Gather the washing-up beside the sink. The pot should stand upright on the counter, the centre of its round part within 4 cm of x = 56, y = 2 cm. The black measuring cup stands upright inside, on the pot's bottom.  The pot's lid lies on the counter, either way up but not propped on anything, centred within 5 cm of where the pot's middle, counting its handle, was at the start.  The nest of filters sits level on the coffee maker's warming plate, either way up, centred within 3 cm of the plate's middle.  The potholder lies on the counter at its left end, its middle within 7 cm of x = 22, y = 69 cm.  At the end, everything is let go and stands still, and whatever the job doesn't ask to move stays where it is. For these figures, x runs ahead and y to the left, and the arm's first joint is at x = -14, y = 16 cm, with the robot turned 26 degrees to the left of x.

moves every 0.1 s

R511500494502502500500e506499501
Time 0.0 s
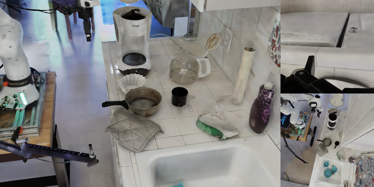C536 R437681608506598479486522597084e339571562

R542499473507508501500e522496503
R584499434513517500500e546493503
R621502377518526498500e571491499
R599504393514521499500e564493498
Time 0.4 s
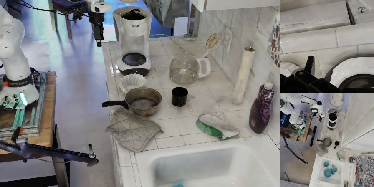C536 R458679587507599490504510599084e347570561

R598512347512526497500e575496487
R562512398507517498500e555499488
R556515348505522495500e559502477
R536511390503515496500e541503482
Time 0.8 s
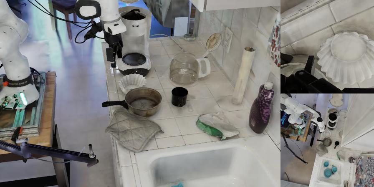C536 R478683546510599496528501596084e363569557

R523514342501521494500e544506473
R512511388500514496500e532505480
R499513369498516496500e531507475
R493511392498513497500e526507478
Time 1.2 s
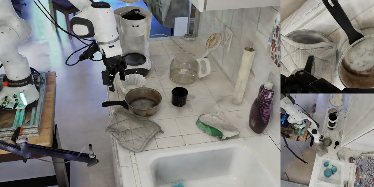C536 R480686505514599493546500589084e371570551

R496508427499509498500e519505484
R500505463499504499500
R506502491
R508500502
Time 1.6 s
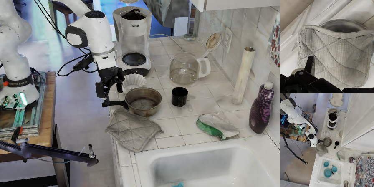C536 R477688491515598491551501586084e375571547

R507499503
R506499502
R505500501
R503501501
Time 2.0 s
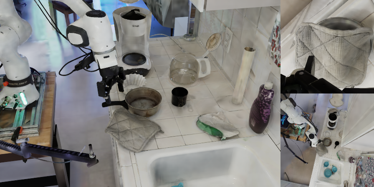C536 R479688491515598491551500586084e375571548

hold
hold
hold
hold
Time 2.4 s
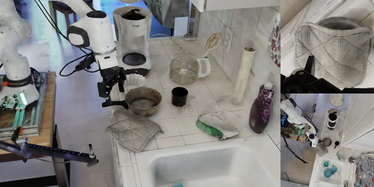C536 R479688491515598491551500586084e376571547

hold
hold
R501509498
R503518496
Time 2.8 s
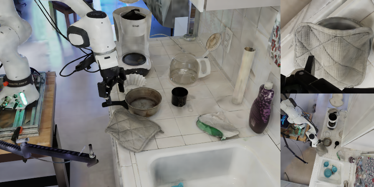C536 R479689491515598491550500586084e377571547

R507532493
R509543491
R509544490
R509546490
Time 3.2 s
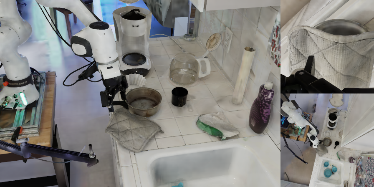C536 R481699490515598492550500586084e384574545

R509545490
R508537491
R507531492
R505519494
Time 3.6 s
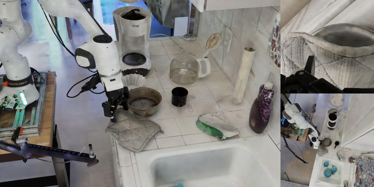C536 R483710489515599491550500586084e392577542

R504509496
R502502497500499500460
R501499497500499500460
R500499498500500500460
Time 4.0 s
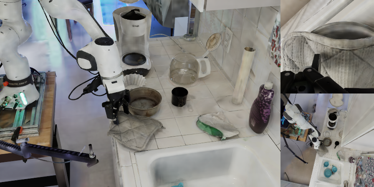C536 R484712488515598491550500587066e394579541

R498500498501500500460
R497501499501500500460
R497501499501500500460
R498501499500500500460
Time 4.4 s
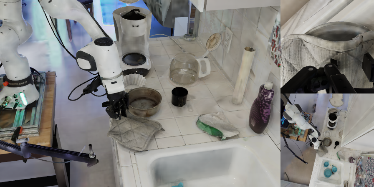C536 R484712487515598491550500587028e394579541

R498501500500500501468
R499501502500500501477
R499501502500500501478
R499501502500500501478
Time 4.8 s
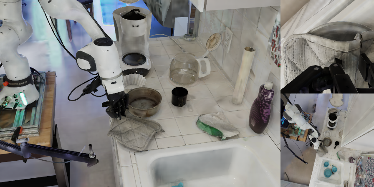C536 R484712487515598491550500587022e394579541

R499501502
R499501502
R499501502
R499501502
R499492502
R499484502
R499467502
R499451502500501500481
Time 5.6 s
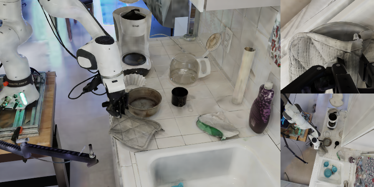C536 R484709488513599492549500587017e392578542

R495440508499501499483
R491435513499502498483
R486441518499502498483
R483450521499502498490
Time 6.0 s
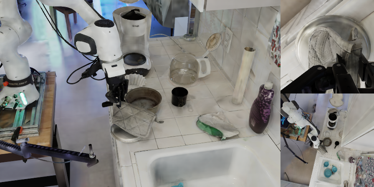C536 R483694492513599492548500588016e383573545

R483463519499502498490
R484473517499502498490
R488482511499502498490
R492488506499502498490
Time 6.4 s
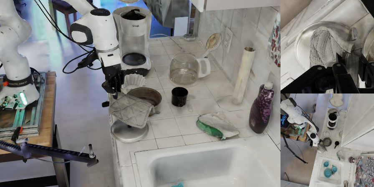C536 R480688496513599492548500588016e376571548

R495491502499502498490
R496492501499502498490
R497492500499502498490
R498492500499502498490
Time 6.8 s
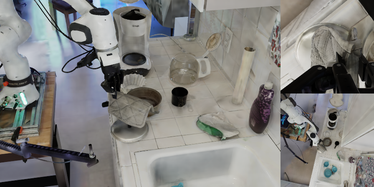C536 R479687496513599492549501587016e375571548

R498492500
R498494500
R499497500
hold
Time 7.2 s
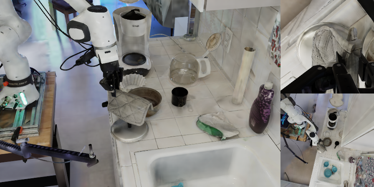C536 R479685497514599491550500587016e372570549

hold
R502502499
R502502499
R503501499
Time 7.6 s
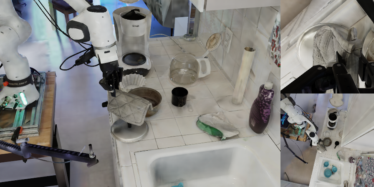C536 R478685497514599492550500587016e372570549

R502501499
R502501499
R502501499
R501502499
R501502499
R501502499
hold
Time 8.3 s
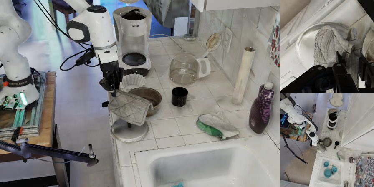C536 R479685497515599491550500587016e372570549

hold
hold
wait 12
R492500513500498500490
R485499526500497499490
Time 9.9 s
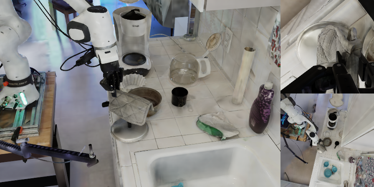C536 R479686497514599491550501587016e372570549

R478499538500496499490
R472497547500495498490
R468494550500495497490
R465493551500495497490
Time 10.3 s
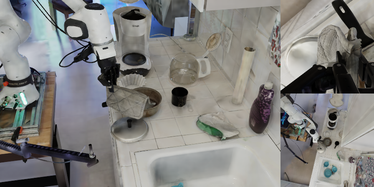C536 R474686508515599492545500589016e366569552

R469493541500496497490
R469494540499496497490
R469495541499496497490
R467496545499495497490
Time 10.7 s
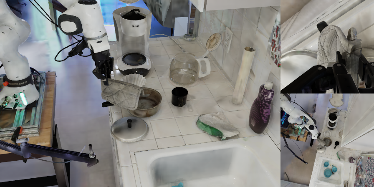C536 R468685519516598493541500591016e356569555

R471496538500496497490
R471495539499496497490
R470495539499496497490
R468495544499496497490
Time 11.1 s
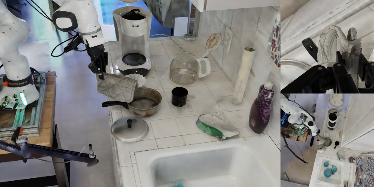C536 R462685530517598493537500593016e347569558

R471496537500497497490
R469496538500496497490
R468496539500496497490
R466496544500496497490
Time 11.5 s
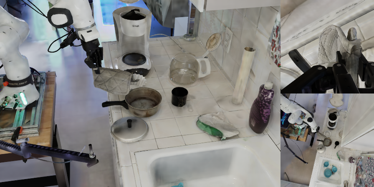C536 R456684540519598493532500595016e337571560

R470496538500497498490
R468496539501497498490
R467496540501497498490
R465497544501496498490
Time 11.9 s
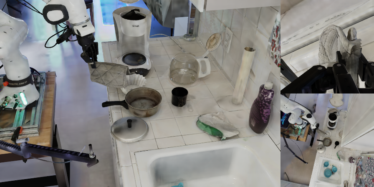C536 R451684550521598494529500596016e328574560

R469498536501497499490
R469498537501497499490
R469498537501497499490
R467498542501497498490
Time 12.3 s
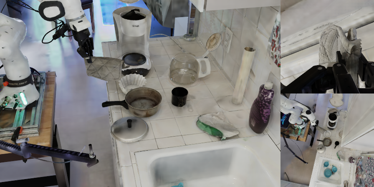C536 R444683563522597495524500597016e318579559

R471499535501497498490
R471499535500497498490
R471500535500497498490
R470500540500497499490
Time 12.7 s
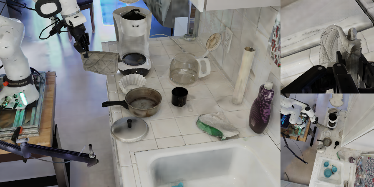C536 R439683574524597496519500598016e311583555

R474501533
R474501533501497499490
R474502534501497499490
R473502539501496499490
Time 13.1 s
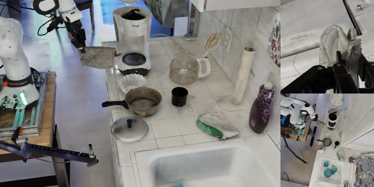C536 R433682586525597497515499599016e308585551

R476502532
R477502532500497499490
R477503534500497499490
R476503539500497499490
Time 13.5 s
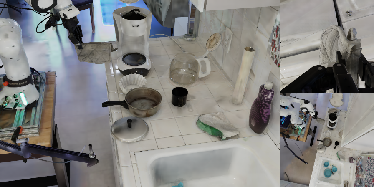C536 R428683597526596498510499599016e308586547

R480502533
R483502535500498499490
R484503538500497500490e505495507
R484504544500496500490e509491512
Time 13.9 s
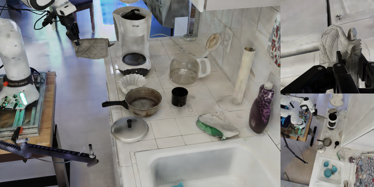C536 R423683607528596498506500600016e308586546

R488504538
R489505540501497500490
R490506543501497500490
R489507548501496500490
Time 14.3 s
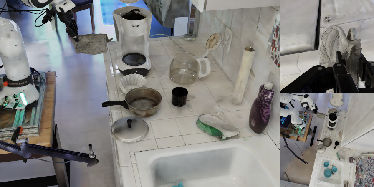C536 R420683619530595499502500600016e311583549

R490507541501497501490
R492509542501497502490
R494509544501497502490
R495510548501497501490
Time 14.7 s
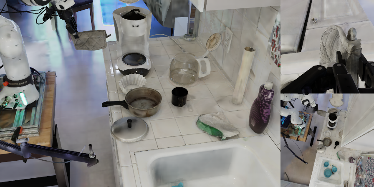C536 R418684630530595501497500600016e316580553

R498509539
R508511537499498500490
R518513536
R524515539499498500490
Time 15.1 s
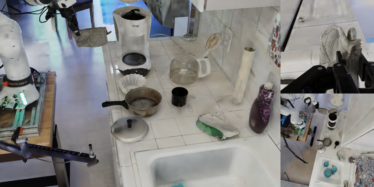C536 R418687643532595502494500600016e325576561

R521514532
R527516528
R533517524
R540518522500500501490
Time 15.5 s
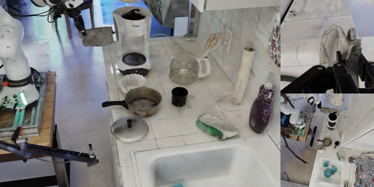C536 R426690650532595502492501600016e337572571

R533516518
R535516517
R537516516
R541517516
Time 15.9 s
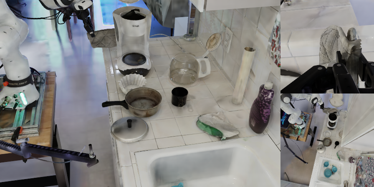C536 R438694654533594501492502600016e353571576

R533514515
R529513517503500504490
R521509515503500504490
R525512516503501504490
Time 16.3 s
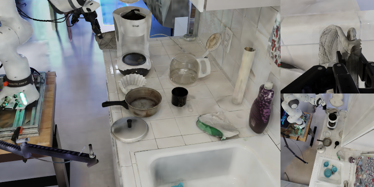C536 R447698657534594502491502600016e376572571

R530516517502501504490
R524514513501501504490
R515524518500501503490
R507532522
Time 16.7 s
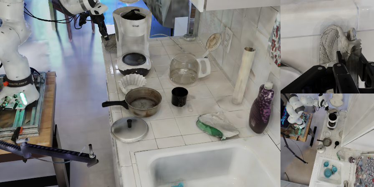C536 R456703660532595504491499600016e394578567

R502526519
R497529518
R495531516
R496526509497501501490
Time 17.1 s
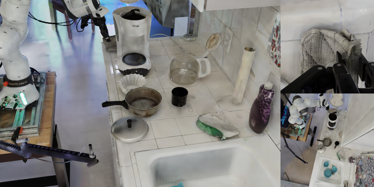C536 R456709668533594506491497600016e402583570

R495524501497501502490
R496519494497501503540
R496515491497501503540
R495512491496501502540
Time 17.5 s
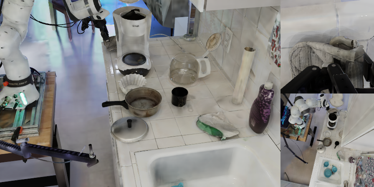C536 R456712669531595505491498600026e406586572

R496506494497500501540
R496501498498500500540
R498497500499500499531
R499496500499500499522
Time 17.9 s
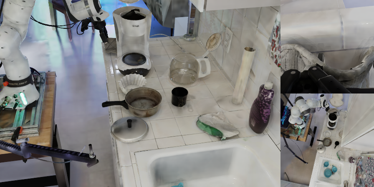C536 R455715667530595503492500600067e407587572

R500496499500500499513
R502496499
R502496498
R502496498
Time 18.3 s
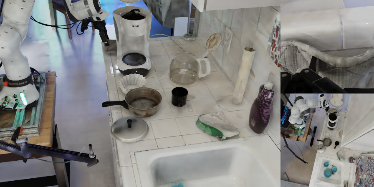C536 R455715667530595502492500600075e407586572

R501497499
hold
hold
R498501499
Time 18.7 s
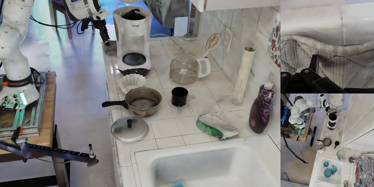C536 R456713667531595502492500600075e405586572

R497502499
R492479498501500496500
R487455498501500491500
R469441494501500488500
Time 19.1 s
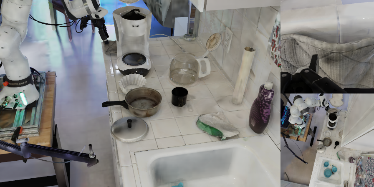C536 R454709669533594504492499600075e400583573

R454435487500500486500
R462453482498500488500
R479473478496499490500
R497488480496499492500
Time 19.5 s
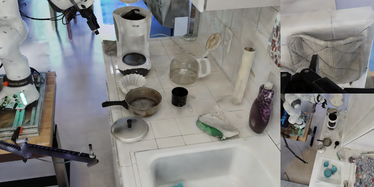C536 R442695667542591503494499600075e377573573

R505497487498498497500
R506500494
R504501499
R501500502
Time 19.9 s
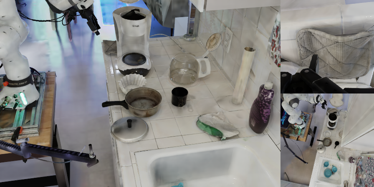C536 R444694664544590502493501600075e373572574

R498500504
R496500504
R497501504
R499501502
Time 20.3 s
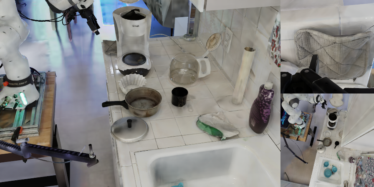C536 R443694665544590503492501600075e373572574

hold
hold
hold
hold
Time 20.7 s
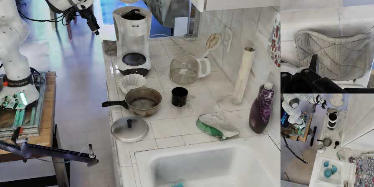C536 R443695665543590503492500600075e373572574

R502499501
R502499501
R502498501
R502498500
hold
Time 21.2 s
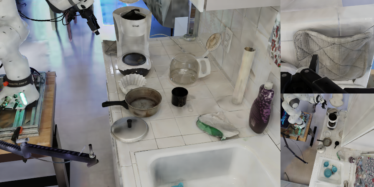C536 R443694665543590504492500600075e373572573

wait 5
R501499489502502500500
R503497479503503500500
R505496465506505501500
R507493453506506499500
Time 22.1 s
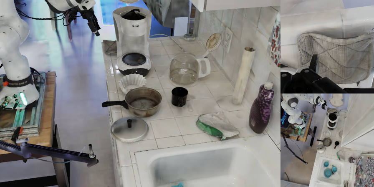C536 R444695661538592506494496600075e369571573

R508490445507507497500
R506488443507507496500
R504487443507507497500
R503488444508507497500
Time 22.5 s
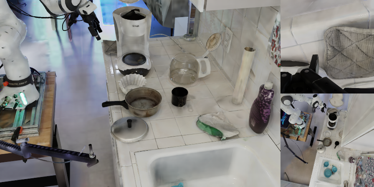C536 R447694648538592509500490600075e356570573

R500491456506505498500
R500493457506505499500
R500495456507506500500
R501496452508506501500
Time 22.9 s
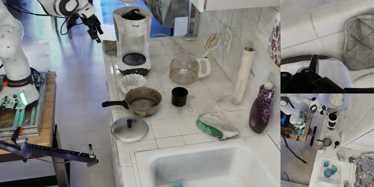C536 R450691634538591513507483598075e349569567

R499497460506505500500
R499498459506505500500
R499498458507506501500
R500498453508506501500
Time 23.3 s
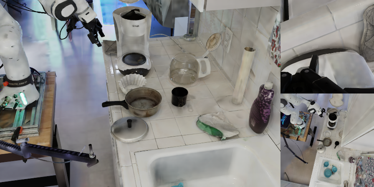C536 R452690622538591517513477596075e346569561

R499499461506505501500
R499500461507505501500
R499500461507505501500
R501500456508506502500
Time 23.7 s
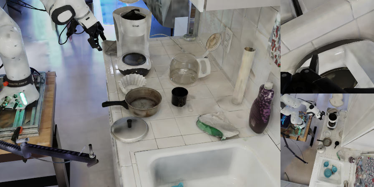C536 R455689611538590520518472594075e345569555

R499500464507505502500
R500500464507505502500
R500501464508505502500
R501502459508506502500
